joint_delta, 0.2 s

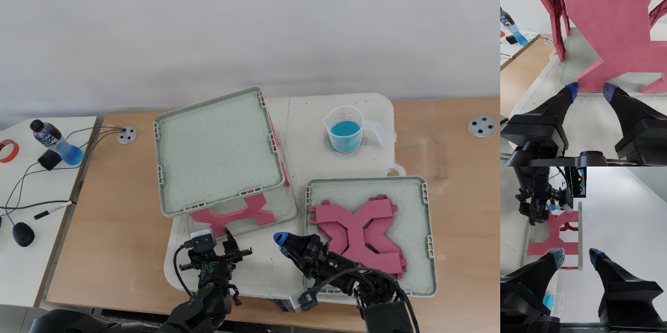R joints 1 30 -27 73 -60 -29 51, 256 -28 184, 39 92 1, -1 0 100, 40. L joints 2 -2 20 56 -28 29 -22, 312 154 43, 87 27 -41, 30 -95 0, 41. Camera -3 -203 993, 44 27 -86, 14 -96 -23

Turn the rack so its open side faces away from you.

R500500500500500500500501 L511464506522501465519459
